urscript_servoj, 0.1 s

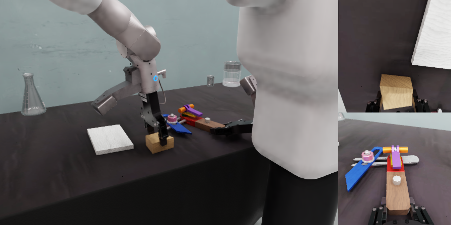R joints 18 46 -89 -114 37 -8 -61, 352 -71 13, 90 28 -34, 30 -96 0, 42. L joints -100 41 128 -107 121 -43 26, 347 141 27, 2 -17 -98, 99 11 0, 55. Camera -321 454 366, 83 -44 -34, -46 -89 0
servoj([0.3195, 0.7989, -1.5600, -1.9892, 0.6420, -0.1403, -1.0706]) # right
rq_move(107) # right
servoj([-1.7453, 0.7239, 2.2370, -1.8630, 2.1110, -0.7579, 0.4505]) # left
rq_move(61) # left

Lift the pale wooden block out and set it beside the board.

rq_move(62) # right
servoj([-1.7418, 0.7172, 2.2349, -1.8597, 2.1093, -0.7664, 0.4481]) # left
rq_move(14) # left
